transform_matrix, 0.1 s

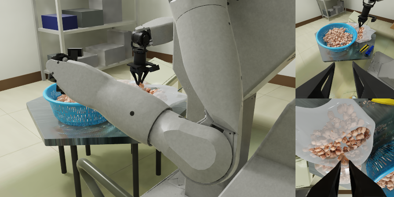R 505 -144 118, 5 -1 -100, 3 100 -1, 21. L 358 290 240, 55 -65 -53, -76 -65 0, 46. Camera -439 855 571, 62 -69 -36, -75 -66 -1
right matrix: -0.998 0.034 0.054 0.505 0.033 0.999 -0.010 -0.144 -0.054 -0.008 -0.998 0.118; gripper: 0.021
left matrix: 0.344 -0.762 0.550 0.358 -0.398 -0.648 -0.649 0.290 0.850 0.004 -0.526 0.240; gripper: 0.046

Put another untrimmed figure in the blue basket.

right matrix: -0.997 0.023 0.071 0.525 0.023 1.000 0.006 -0.093 -0.071 0.007 -0.997 0.167; gripper: 0.015
left gripper: 0.047
